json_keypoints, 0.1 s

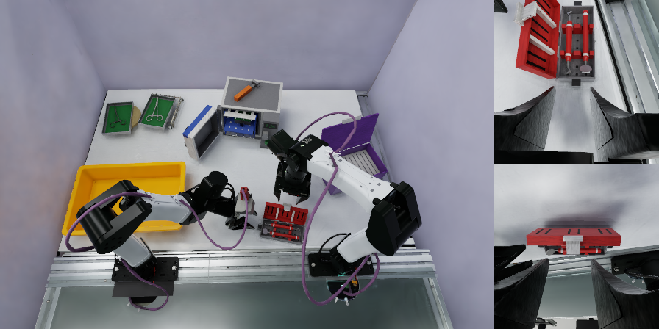R 183 -143 122, 8 -1 -100, -22 -97 -1, 52. L 134 -34 61, -19 -91 -37, -98 21 -1, 44. Camera -168 7 956, 49 -2 -87, -3 -100 1
{"right": {"points": [173.1, -141.5, 242.0, 191.3, -107.8, 122.8, 175.3, -177.7, 122.2]}, "left": {"points": [157.1, 75.6, 105.1, 102.9, -26.8, 60.4, 165.4, -40.2, 61.0]}}

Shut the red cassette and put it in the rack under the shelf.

{"right": {"points": [178.8, -142.5, 225.3, 197.7, -107.9, 106.4, 182.3, -178.4, 105.3]}, "left": {"points": [155.3, 63.1, 86.3, 102.4, -40.7, 43.4, 164.9, -53.9, 46.0]}}
